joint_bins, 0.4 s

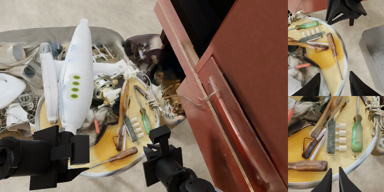R joints 27 -19 21 124 -29 -40 -34, 389 -131 58, 73 4 -69, 4 -100 -1, 10. L joints 31 53 -60 -115 11 20 52, 401 37 148, -7 -69 -72, -96 24 -14, 42. Camera 286 34 600, 41 -34 -85, -37 -91 19

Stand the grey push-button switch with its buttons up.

126 122 130 128 120 131 122 26 123 123 134 126 143 154 119 120
